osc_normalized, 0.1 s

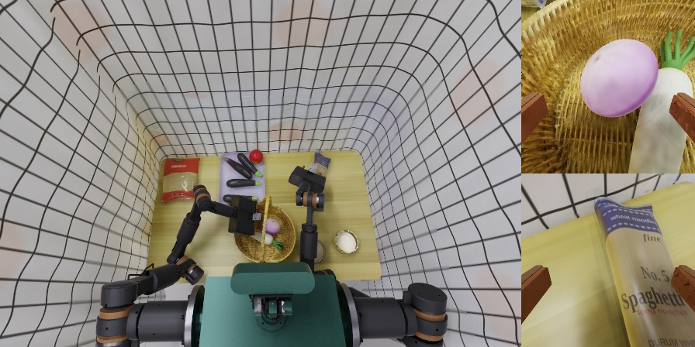R 557 -209 84, 69 -33 -65, -44 -90 -1, 72. L 327 21 90, -6 -70 -71, -100 9 0, 72. Camera 68 19 1155, 41 0 -91, -1 -100 -1

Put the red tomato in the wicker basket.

[0.000, 0.000, 0.000, 0.000, 0.000, 0.000, -1.00, 0.002, 0.012, 0.036, 0.000, 0.000, 0.000, -1.00]
